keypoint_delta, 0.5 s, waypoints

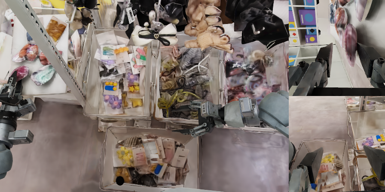R 95 811 207, -89 46 1, 2 0 100, 64. L -427 821 362, -4 22 98, 5 98 -22, 36. Camera 1082, 0 94 34, 100 0 0

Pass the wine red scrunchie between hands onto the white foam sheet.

R500500500500500495500500504 L501500488501504499500495501
